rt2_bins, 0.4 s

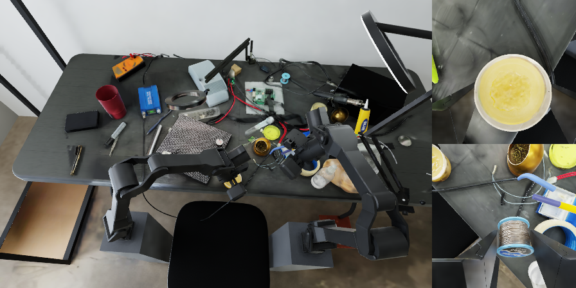R 251 -253 142, 18 22 -96, 75 -66 -2, 32. L 212 -48 27, 17 -29 -94, -87 -49 -1, 66. Camera -122 -6 880, 50 3 -87, 7 -100 0

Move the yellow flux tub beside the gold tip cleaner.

0 128 128 128 128 128 128 181 142 121 148 128 128 128 75
